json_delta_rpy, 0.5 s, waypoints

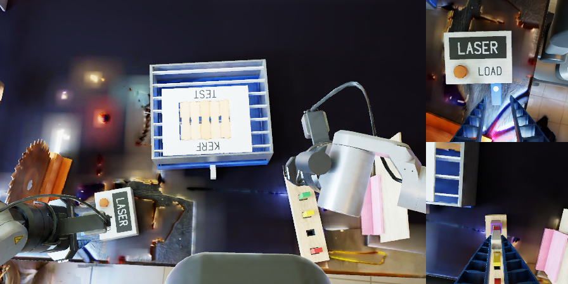R 340 -190 130, 22 4 -97, 19 -98 0, 14. L 209 280 52, 6 -34 -94, -98 -19 0, 35. Camera 134 2 1142, 25 1 -97, 2 -100 0

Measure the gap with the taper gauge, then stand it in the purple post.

{"right": {"position": {"x": -0.2, "y": 1.0, "z": -8.0}, "rotation": {"roll": 0.1, "pitch": 0.2, "yaw": -0.1}, "grip": 0.00}, "left": {"grip": 0.36}}
